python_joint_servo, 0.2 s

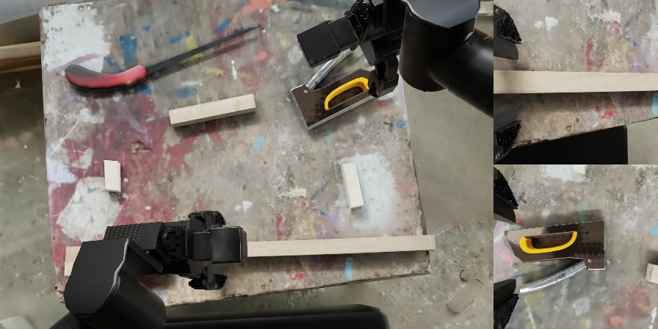R joints -78 -32 97 -72 1 22 68, 542 -200 103, 0 0 -100, 95 32 0, 65. L joints -4 36 -48 -123 -34 49 -66, 255 57 20, -1 -41 -91, -100 3 -1, 53. Camera 200 16 1018, 20 -1 -98, -7 -100 0
right.servo_j([-1.355, -0.563, 1.685, -1.252, 0.021, 0.384, 1.192])
right.gripper.move(0.065)
left.servo_j([-0.064, 0.624, -0.830, -2.140, -0.599, 0.863, -1.150])
left.gripper.move(0.053)

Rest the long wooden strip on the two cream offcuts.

left.servo_j([-0.063, 0.621, -0.828, -2.129, -0.594, 0.854, -1.145])
left.gripper.move(0.011)
